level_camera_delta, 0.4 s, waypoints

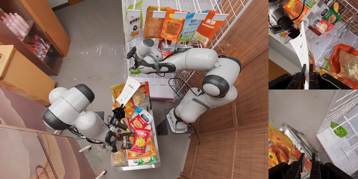R 16 899 628, -21 97 15, 59 0 81, 18. L -87 971 306, 38 -1 92, 57 79 -23, 9. Camera 1275, 1 91 42, 100 -1 0

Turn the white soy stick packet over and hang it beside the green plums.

R523438425452530508499 L500499500500500500491
